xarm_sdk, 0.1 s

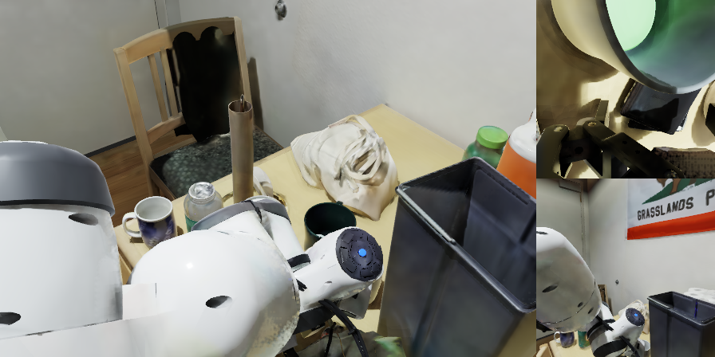R 545 0 31, 5 49 -87, 13 86 49, 84. Camera 208 -417 782, 44 62 -65, 81 -58 0
arm.set_servo_cartesian([544.5, -0.5, 31.4, 150.5, -1.2, 172.0])
arm.set_gripper_position(846)

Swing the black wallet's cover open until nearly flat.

arm.set_servo_cartesian([548.4, 1.2, 24.5, 150.6, 0.0, 171.7])
arm.set_gripper_position(850)
